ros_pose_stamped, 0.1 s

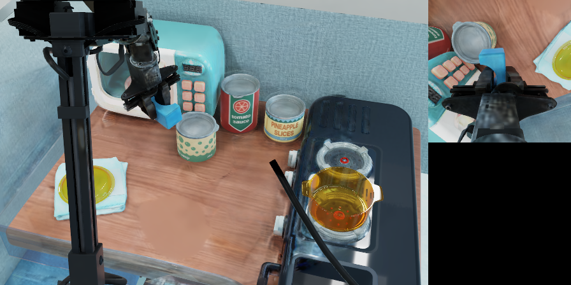R 388 106 97, 12 -5 -99, -84 52 -13, 19. Camera -206 -194 626, 70 24 -68, 32 -95 0
pose: {position: {x: 0.3881, y: 0.1063, z: 0.0969}, orientation: {x: -0.485, y: 0.872, z: -0.053, w: 0.039}}
gripper: {position: 0.0186}

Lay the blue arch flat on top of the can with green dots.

pose: {position: {x: 0.3961, y: 0.0774, z: 0.1034}, orientation: {x: -0.447, y: 0.893, z: -0.033, w: 0.026}}
gripper: {position: 0.0000}
